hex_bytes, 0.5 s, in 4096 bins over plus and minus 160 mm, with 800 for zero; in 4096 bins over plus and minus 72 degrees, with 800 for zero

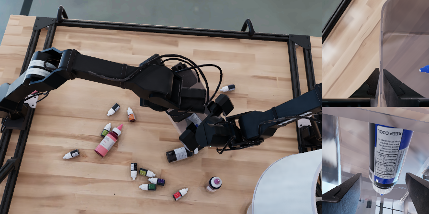R 105 844 330, -51 61 61, -70 12 -71, 45. L 33 764 391, 15 78 61, 55 45 -70, 3. Camera 912, 1 92 38, 100 -1 0

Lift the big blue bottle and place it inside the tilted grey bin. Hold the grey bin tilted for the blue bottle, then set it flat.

78C6A947D8008237F26CD800800800800800800FFF
